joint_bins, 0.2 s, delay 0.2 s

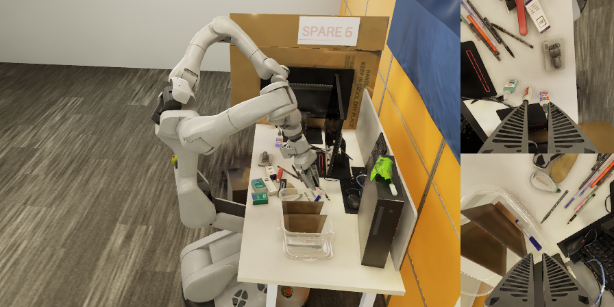R joints 47 -24 -135 -127 30 -49 46, 252 -150 173, 37 -23 -90, 76 63 15, 17. L joints -60 37 156 -117 -23 22 -57, 252 319 195, 18 29 -94, -86 52 -1, 37. Base. Camera -363 -1379 1245, 17 81 -56, 98 -20 0

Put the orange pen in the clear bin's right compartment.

114 136 143 151 139 124 131 35 128 128 128 128 128 128 128 81 128 128 128
